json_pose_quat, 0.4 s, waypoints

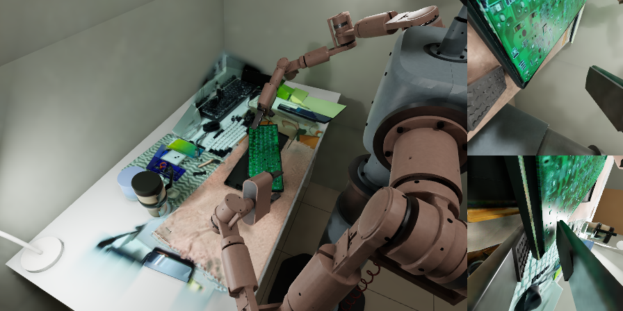R 495 -264 38, 5 82 -57, -13 57 81, 24. L 289 18 53, -21 -91 -36, 13 -39 91, 82. Camera 137 677 822, 32 -65 -69, -90 -44 0
{"right": {"position": [0.495, -0.264, 0.038], "rotation": [0.053, -0.046, 0.885, 0.460], "gripper": 0.024}, "left": {"position": [0.289, 0.018, 0.053], "rotation": [0.552, 0.824, -0.005, -0.126], "gripper": 0.082}}

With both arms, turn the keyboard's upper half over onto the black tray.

{"right": {"position": [0.495, -0.265, 0.038], "rotation": [0.054, -0.045, 0.885, 0.460], "gripper": 0.018}, "left": {"position": [0.293, 0.005, 0.054], "rotation": [0.571, 0.812, -0.006, -0.119]}}
